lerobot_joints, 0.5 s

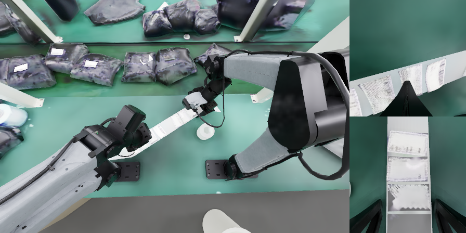R joints 12 107 62 -56 -28 -113, 248 -97 16, -26 43 -86, 85 53 0, 71. L joints -36 56 21 -37 8 -66, 132 102 15, 16 -31 -94, 44 -83 35, 0. Camera 50 1 549, 30 -2 -95, -2 -100 2
{"right_j1.pos": 11.6, "right_j2.pos": 107.4, "right_j3.pos": 61.9, "right_j4.pos": -55.9, "right_j5.pos": -28.1, "right_j6.pos": -113.1, "right_grip.pos": 73, "left_j1.pos": -36.2, "left_j2.pos": 55.7, "left_j3.pos": 21.0, "left_j4.pos": -37.1, "left_j5.pos": 8.5, "left_j6.pos": -65.7, "left_grip.pos": 0}

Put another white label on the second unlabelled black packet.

{"right_j1.pos": 11.6, "right_j2.pos": 108.7, "right_j3.pos": 61.8, "right_j4.pos": -55.4, "right_j5.pos": -28.4, "right_j6.pos": -113.2, "right_grip.pos": 59, "left_j1.pos": -37.0, "left_j2.pos": 57.1, "left_j3.pos": 19.5, "left_j4.pos": -36.8, "left_j5.pos": 7.3, "left_j6.pos": -65.6, "left_grip.pos": 0}
